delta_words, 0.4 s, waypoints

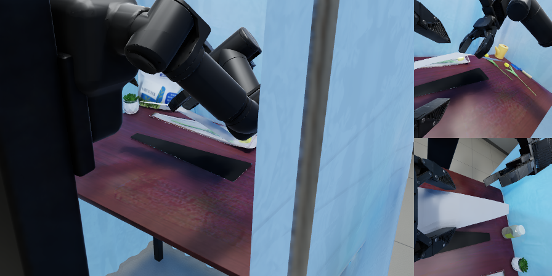R -87 648 1401, -73 68 7, 42 37 83, 83. L -215 631 1384, 86 52 -3, -48 78 -41, 108. Camera 831, 0 47 88, 100 0 0

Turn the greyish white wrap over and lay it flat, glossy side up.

R right 5 up 40 near 5 tipnear 6 cw 6 tipleft 9 close 10 L right 30 up 5 near 10 tipaway 8 cw 5 tipright 9
